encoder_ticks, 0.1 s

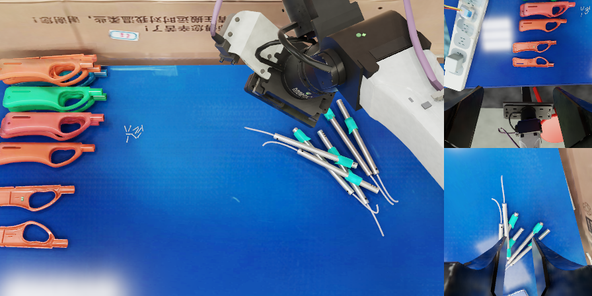R joints 28 113 97 -50 -9 -39, 393 -91 129, 28 33 -90, 92 -37 15, 30. L joints 11 86 111 -88 5 10, 273 355 317, 46 0 -89, 1 -100 0, 87. Camera 52 -9 817, 36 2 -93, 5 -100 0
2369,3331,3152,1478,1944,1599,30,2179,3024,3306,1049,2107,2161,87

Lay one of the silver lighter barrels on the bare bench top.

2380,3374,3157,1473,1955,1601,30,2179,3024,3306,1049,2107,2161,87
